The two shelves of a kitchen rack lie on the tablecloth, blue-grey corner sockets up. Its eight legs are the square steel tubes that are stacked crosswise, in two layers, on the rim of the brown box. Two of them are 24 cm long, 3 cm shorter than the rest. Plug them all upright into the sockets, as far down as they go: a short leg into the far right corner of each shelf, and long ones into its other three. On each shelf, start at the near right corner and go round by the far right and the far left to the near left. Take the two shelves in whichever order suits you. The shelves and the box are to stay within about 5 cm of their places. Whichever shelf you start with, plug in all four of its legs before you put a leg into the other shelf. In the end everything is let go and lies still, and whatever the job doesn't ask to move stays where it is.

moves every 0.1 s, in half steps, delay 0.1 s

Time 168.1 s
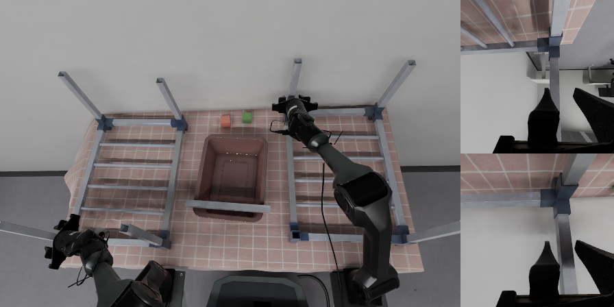C565 R538702392504556583400499505049 L351696277416551517480499402049

R492504497
R495502497
R495486475
R495472453
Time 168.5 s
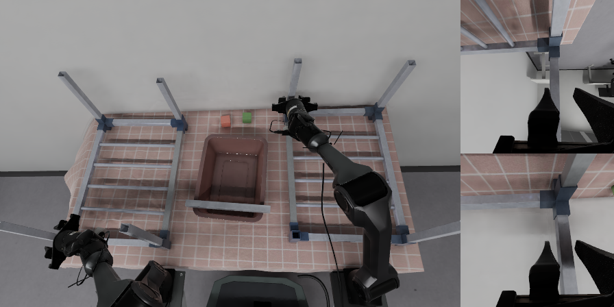C565 R538703391504556582400499505049 L351696277416551517480499402049

R495456436
R496440432
R493448435501502506495
R490462440499504509495
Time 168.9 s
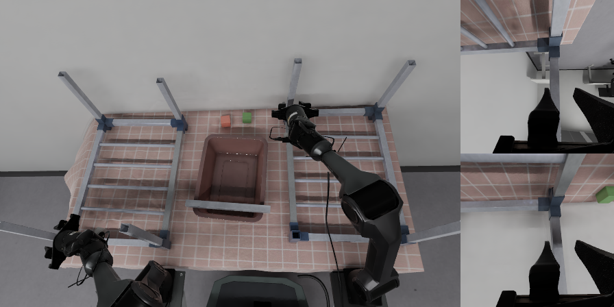C565 R536698382503557582400499504048 L351696277416551517480499402049

R476484440493508522500
R463500436486514534500
R453508437484516542500
R448512441482518544500
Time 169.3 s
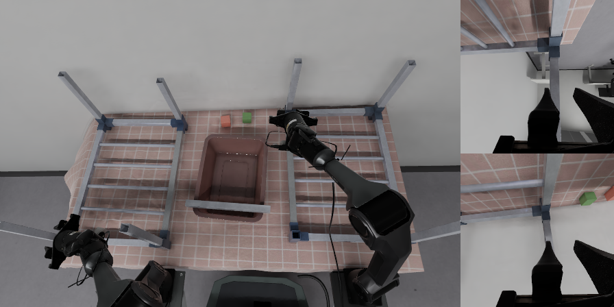C565 R532697372499562579401488508045 L351696277416551517480499402049

R451510445481520543500
R451508447480520544500
R451506447478520543500
R450506449478520543500
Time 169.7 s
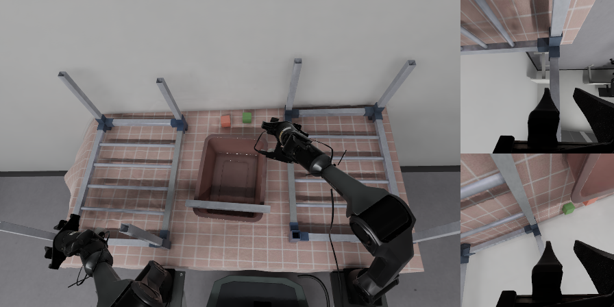C565 R524700364492569572408468521045 L351696277416551517480499402049

R450504449478520543500
R450504449478520543500
R450504449476520542500
R449502451476520542500
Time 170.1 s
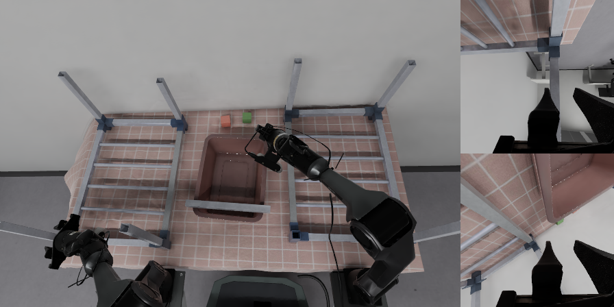C565 R515702356483575564420452535045 L351696277416551517480499402049

R447500450475522541500
R448500448474522543500
R449500444472522541500
R449498444471520539500
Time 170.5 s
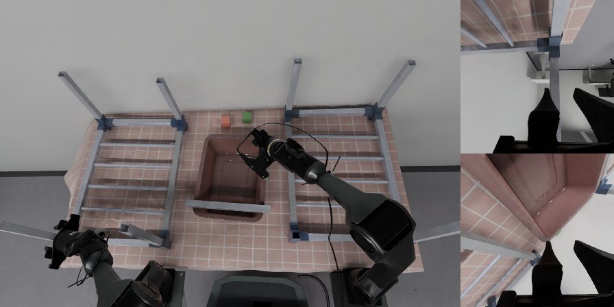C565 R507704349473579555436443551045 L351696277416551517480499402049

R447496442471520539500
R448494441470520537500
R451494437468522536500
R449494436468522536500
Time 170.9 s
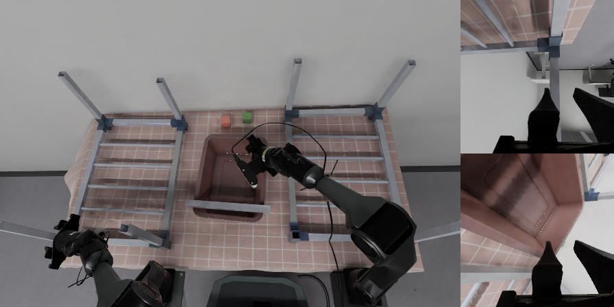C565 R499705340463581545453441566045 L351696277416551517480499402049

R450494435466522535500
R450492435466520535500
R447490435465520534500
R447488435465522534500
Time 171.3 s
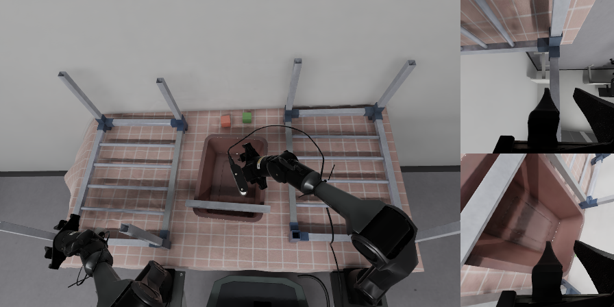C565 R491706330453581535471449581045 L351696277416551517480499402049

R448486434463522533500
R451484433463522530500
R450482435463520530500
R450480435463520530500
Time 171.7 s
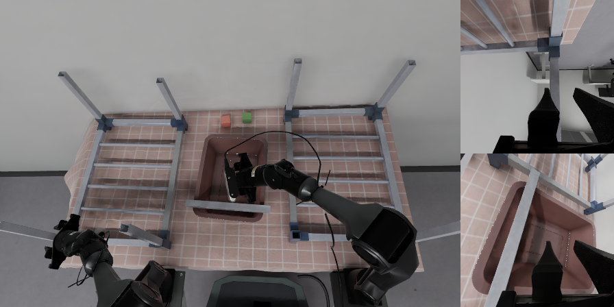C565 R483706319443579524488463592045 L351696277416551517480499402049

R453480437465520527500
R461480444467518524500
R468480454472516520500
R480484472484510513500
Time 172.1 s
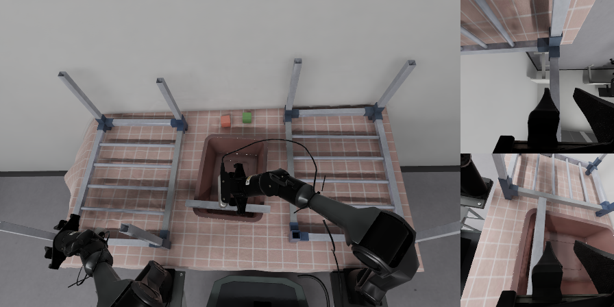C565 R476704309436575515501481598045 L351696277416551517480499402049

R484484477488508511500
R485486480488508511500
R485486480488508511500
R486486481489508509500
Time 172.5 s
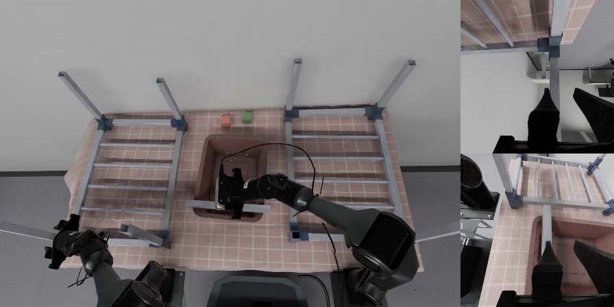C565 R473704305432573511505490599045 L351696277416551517480499402049

R488486482490506508500
R488486485490508508500
R488486485490508508500
R490488486493506507500
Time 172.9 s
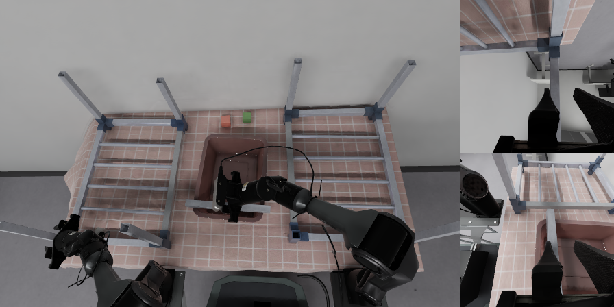C565 R471703303430571509508496600045 L351696277416551517480499402049

R494488491497504505500
R498488496
R498488499
R500488500
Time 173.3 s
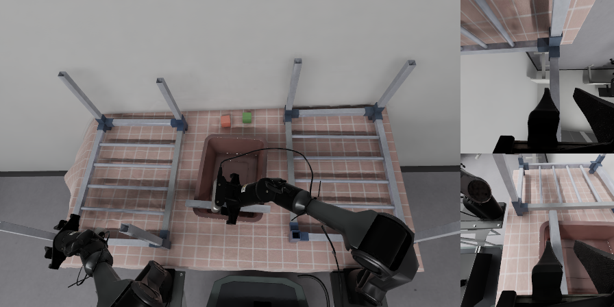C565 R470703301430571508509499600045 L351696277416551517480499402049

R500488500
R500490500
R498494499
hold
